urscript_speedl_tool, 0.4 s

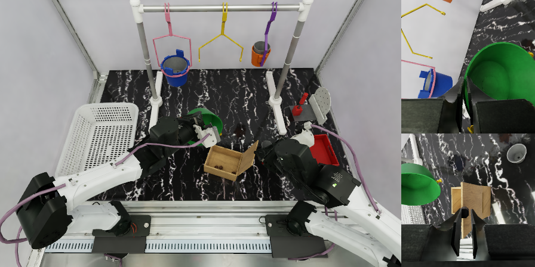R 183 645 312, -17 56 81, 76 60 -26, 14. L -14 604 433, 69 17 71, 30 82 -49, 4. Camera 850, -2 86 51, 100 2 0

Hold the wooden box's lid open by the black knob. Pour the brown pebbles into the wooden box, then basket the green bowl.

speedl(in_tool([0.000, 0.000, 0.000, 0.00, 0.00, 0.00]), a=5) # right
rq_move(255) # right
speedl(in_tool([-0.071, -0.038, -0.069, 0.27, -0.17, -0.36]), a=5) # left
rq_move(255) # left
